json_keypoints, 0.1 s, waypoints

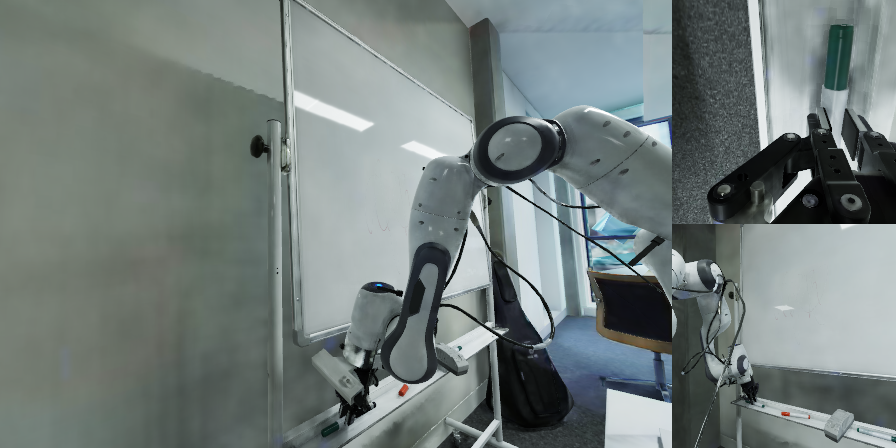R 612 171 33, 35 -3 -94, 93 -7 35, 17. Camera 118 689 439, 70 -71 8, -71 -70 -3
{"arm": {"points": [570.6, 175.1, 145.4, 594.8, 172.6, 26.4, 629.8, 169.9, 39.5]}}

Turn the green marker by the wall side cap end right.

{"arm": {"points": [568.1, 181.5, 153.3, 589.6, 180.0, 34.8, 609.3, 179.2, 40.1]}}
